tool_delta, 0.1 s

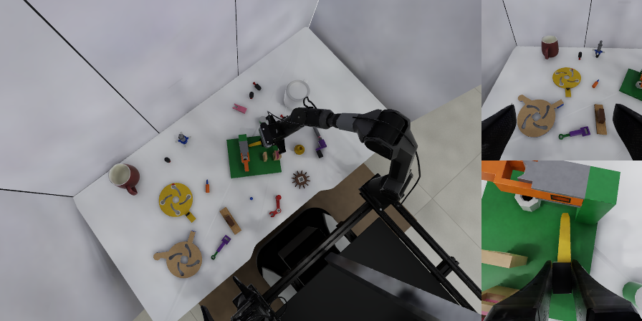R 90 976 270, -50 86 -14, -33 -3 94, 18. L -50 739 -206, -58 47 67, 75 -1 66, 100. Camera 1022, 0 98 20, 100 0 0

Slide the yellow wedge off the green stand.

R490499510506499496496 L500500500
